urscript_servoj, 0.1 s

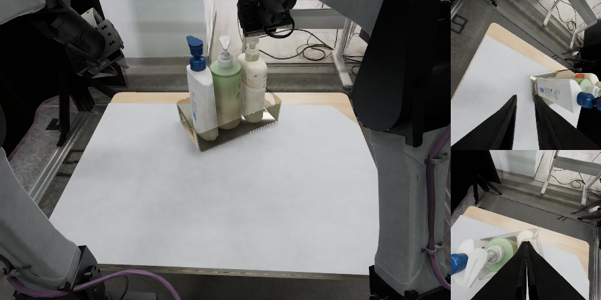R joints 20 123 121 -43 0 0, 545 -30 257, 66 25 -71, 35 -94 0, 0. L joints 9 98 89 -49 13 -22, 433 260 229, 54 -15 -83, 35 -86 38, 26. Camera -77 -2 543, 66 5 -75, 4 -100 -3
servoj([0.3492, 2.1407, 2.1088, -0.7551, -0.0081, -0.0060]) # right
rq_move(255) # right
servoj([0.1558, 1.7133, 1.5468, -0.8573, 0.2323, -0.3907]) # left
rq_move(182) # left

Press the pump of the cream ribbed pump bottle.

servoj([0.3482, 2.1854, 2.2887, -0.8936, -0.0017, -0.0015]) # right
rq_move(186) # left
